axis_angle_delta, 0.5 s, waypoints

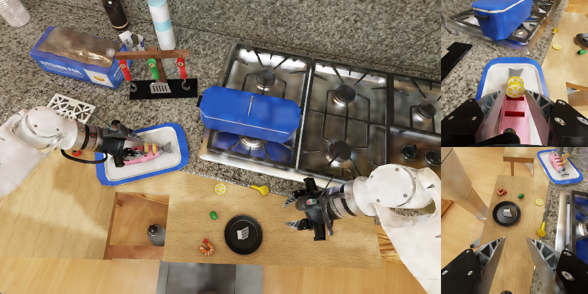R 303 -232 121, -5 53 -85, 99 11 0, 42. L 500 208 57, 18 -63 -76, -96 -28 1, 37. Camera 174 -56 849, 40 2 -92, 5 -100 0

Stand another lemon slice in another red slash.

right position: 0.0 0.0 -0.1; gripper: 4.2
left position: -0.2 0.2 -0.9; rotation: 0.13 0.75 -0.65 0.9; gripper: 2.6
